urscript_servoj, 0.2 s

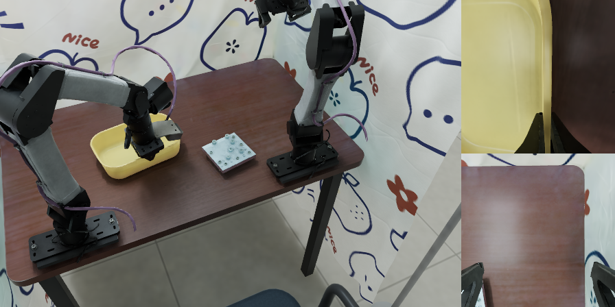R joints -13 76 91 -79 -7 -12, 281 -356 301, 46 1 -89, 0 -100 -1, 90. L joints -59 88 50 -43 -6 22, 154 82 59, 16 -8 -98, -98 -16 -15, 4. Camera -623 190 828, 64 -29 -71, -41 -91 0
servoj([-0.2352, 1.3193, 1.5910, -1.3725, -0.1177, -0.2026]) # right
rq_move(0) # right
servoj([-1.0341, 1.5279, 0.8647, -0.7563, -0.0979, 0.3853]) # left
rq_move(243) # left

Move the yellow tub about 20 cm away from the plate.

servoj([-1.0340, 1.5242, 0.8598, -0.7247, -0.1099, 0.3883]) # left
rq_move(255) # left
